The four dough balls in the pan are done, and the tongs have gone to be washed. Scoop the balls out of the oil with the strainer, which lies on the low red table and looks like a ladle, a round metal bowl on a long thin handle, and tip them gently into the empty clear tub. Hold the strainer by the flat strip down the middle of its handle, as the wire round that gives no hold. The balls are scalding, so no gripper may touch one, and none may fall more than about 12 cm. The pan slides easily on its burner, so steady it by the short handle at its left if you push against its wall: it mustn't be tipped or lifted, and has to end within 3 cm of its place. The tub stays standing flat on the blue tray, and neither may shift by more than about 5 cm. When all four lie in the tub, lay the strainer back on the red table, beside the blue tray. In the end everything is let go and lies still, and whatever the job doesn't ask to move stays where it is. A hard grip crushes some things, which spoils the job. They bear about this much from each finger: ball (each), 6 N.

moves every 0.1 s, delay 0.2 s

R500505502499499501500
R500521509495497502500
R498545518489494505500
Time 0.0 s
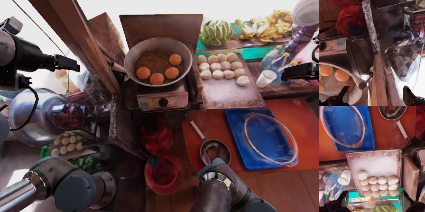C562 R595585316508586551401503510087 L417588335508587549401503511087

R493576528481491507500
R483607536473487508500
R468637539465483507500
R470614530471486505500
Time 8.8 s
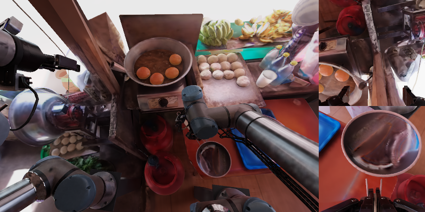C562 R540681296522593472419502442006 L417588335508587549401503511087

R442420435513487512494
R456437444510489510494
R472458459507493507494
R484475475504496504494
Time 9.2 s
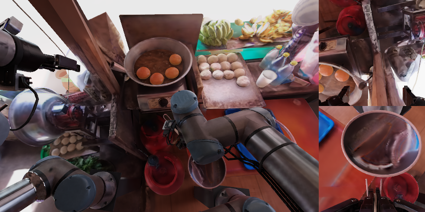C562 R525661284516598485425502433006 L417588335508587549401503511087

R492487486502498502494
R496493493
R498496497
R498498499
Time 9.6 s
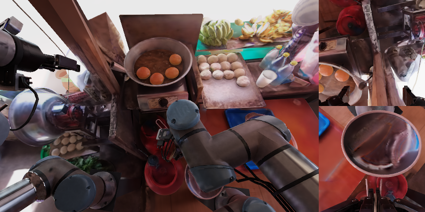C562 R520653276512599490429502430006 L417588335508587549401503511087

R499498500
hold
hold
hold
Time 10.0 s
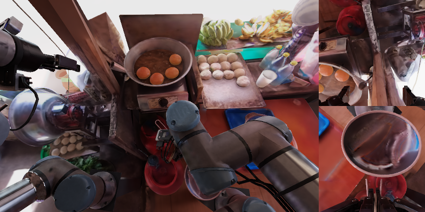C562 R519652276512599490429502430006 L417588335508587549401503511087

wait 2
R499499503
R497493511501504500494
R493485524502508500494
R489474540504514500494
R484464557505520500494
R480455574507526499494
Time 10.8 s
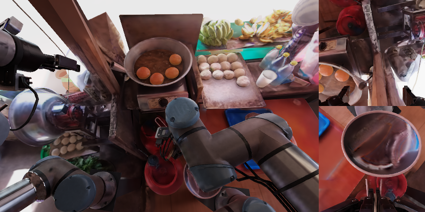C562 R519651278512599491427502432006 L417588335508587549401503511087

R477447589508532499494
R475442604509537500494
R474440616510541500494
R481454592507533500494
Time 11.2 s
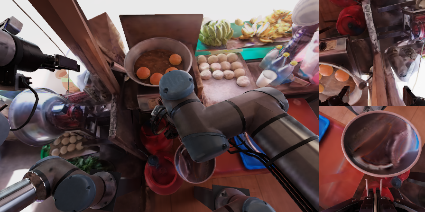C562 R514640295510599494415506448006 L417588335508587549401503511087

R481455599508535501494
R482456606508538501494
R481454620509543502494
R485464597508534502494
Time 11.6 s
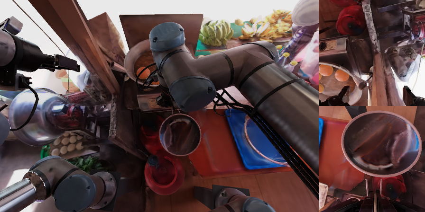C562 R509628319509600498403508477006 L417588335508587549401503511087

R487466603508537502494
R489470607508539502494
R490472616509543503494
R492475622510546504494
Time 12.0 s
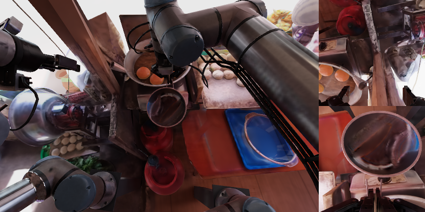C562 R505618345507600503401507509006 L417588335508587549401503511087

R495480621510547505494
R498486615509545505494
R501491606508543505494
R503496594508539505494
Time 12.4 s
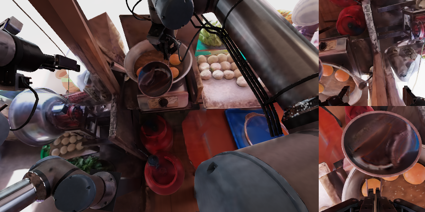C562 R502610377506599509413501549006 L417588335508587549401503511087

R504500581507535505494
R504502567506530504494
R504503553505524504494
R504504538503517503494
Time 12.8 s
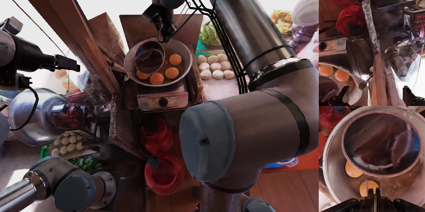C562 R503609397506599513431495572006 L417588335508587549401503511087

R503503524502511502494
R502503513501506501494
R501502507500503500494
R500502503
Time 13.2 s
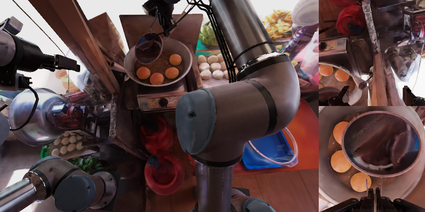C562 R503609408505599515443490582006 L417588335508587549401503511087

R500502502
hold
hold
hold
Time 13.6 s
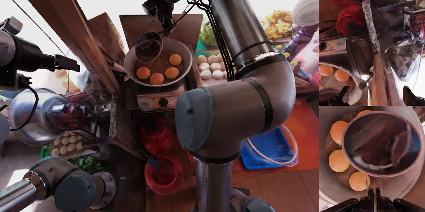C562 R504610409506599515445490583006 L417588335508587549401503511087

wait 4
R504502503503500497494
R508504506506500494494
R512507509509500492494
R514507510511500490494
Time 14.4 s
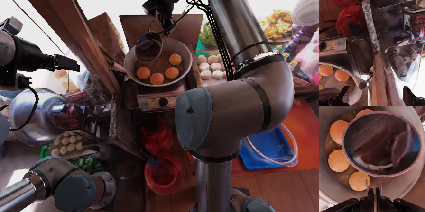C562 R504611409507599515445491583006 L417588335508587549401503511087

R513511509511500489494
R511514507511500489494
R508517505510500490494
R505518503509500491494
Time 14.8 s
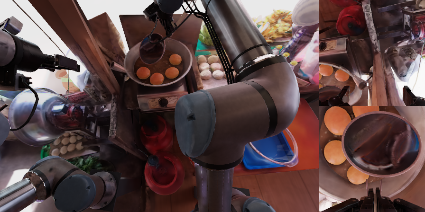C562 R507613412514596523444489582006 L417588335508587549401503511087

R503519501508500492494
R501520499507500493494
R499520498505500495494
R498520497504500496494
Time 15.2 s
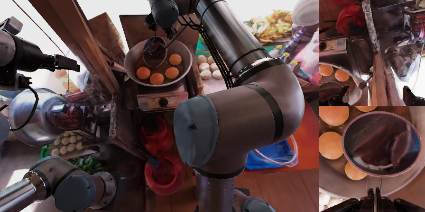C562 R508618413522593530443487581006 L417588335508587549401503511087

R496519495503500497494
R494518493
R491515491
R489513489
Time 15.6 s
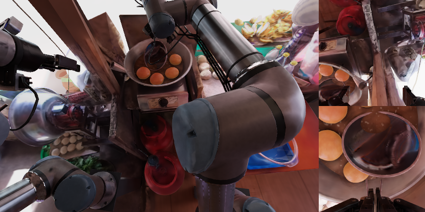C562 R508623412525591533442486581006 L417588335508587549401503511087

R487508487
R485505485
R483502484
R484500485
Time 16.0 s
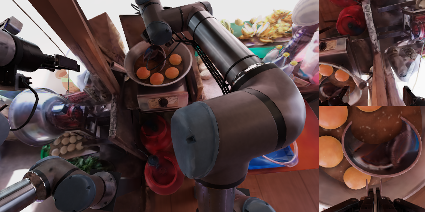C562 R505627410526590534442486580006 L417588335508587549401503511087

R484499485
R484499485
R483499484
R484499485
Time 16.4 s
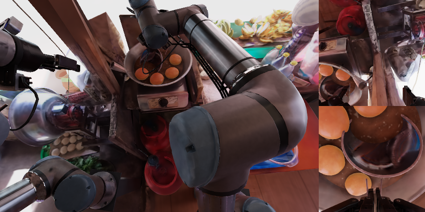C562 R501628406526590534442486580006 L417588335508587549401503511087

R485499485
R485500485499500501494
R487501486498500502494
R488502487498500503494
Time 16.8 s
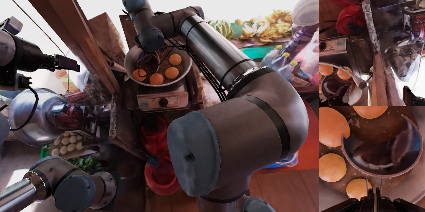C562 R497628403526590534442486580006 L417588335508587549401503511087

R490504490496500505494
R492506492495500506494
R496509496492500509494
R500512499490500511494
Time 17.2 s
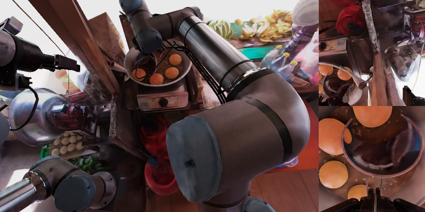C562 R494629400524592532442487581006 L417588335508587549401503511087

R503515503488500514494
R505519504486500515494
R507519506486500515494
R508518507487500515494
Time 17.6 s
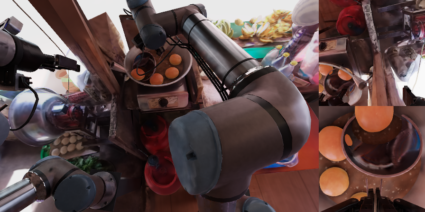C562 R493631399516595525444488582006 L417588335508587549401503511087

R509518508488500514494
R509517509488500514494
R509518509488500514494
R509518508488500514494
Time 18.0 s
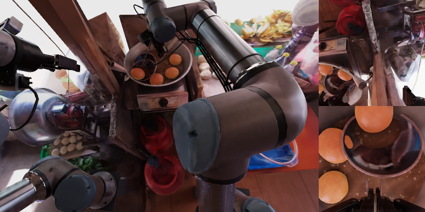C562 R495637401502599513445491583006 L417588335508587549401503511087

R509518508489500513494
R509517507490501512494
R506507505496501505494
R503497502502501498494
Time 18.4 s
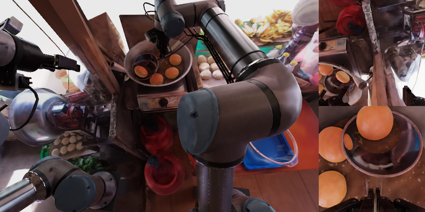C562 R497641402493600504446492584006 L417588335508587549401503511087

R499489500507500492494
R497483498510500488494
R494480495512500486494
R493479493513500486494
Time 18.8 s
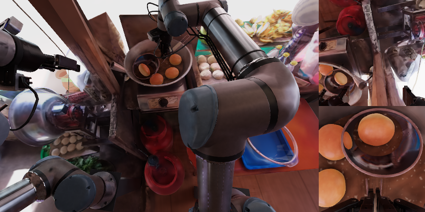C562 R498641403492600503446493584006 L417588335508587549401503511087

R492479492513500487494
R491479491512500487494
R492479492511500489494
R492478492509500490494
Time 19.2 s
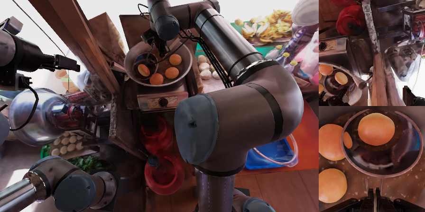C562 R496637402504599513445491583006 L417588335508587549401503511087

R494477494508500492494
R495476494507500493494
R496475495506500494494
R496475496505500495494
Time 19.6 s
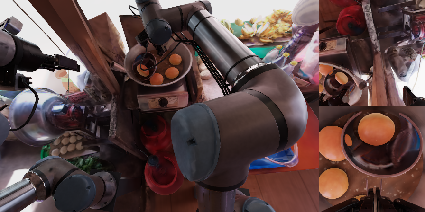C562 R494632400512597521444489582006 L417588335508587549401503511087

R496475497504500496494
R497474497503500497494
R497473497503500498494
R497474497503500498494
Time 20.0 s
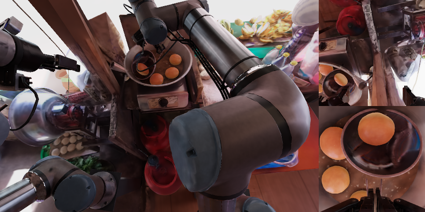C562 R493627399517595525443488582006 L417588335508587549401503511087

R498473497
R498473498
R499473498
R499473499
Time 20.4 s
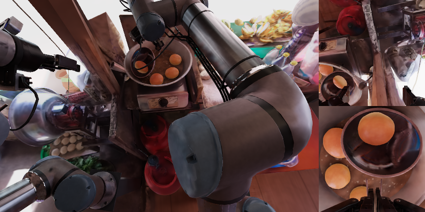C562 R493622398518595527443488581006 L417588335508587549401503511087

R499473499
R500473500
R500473500
R500475500
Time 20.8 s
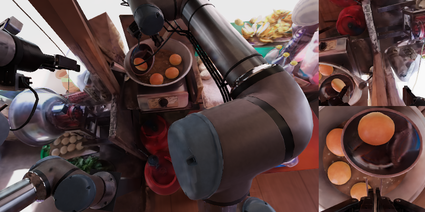C562 R492616398519594527443488581006 L417588335508587549401503511087

R500475500
R500476500
R500476500
R500477500
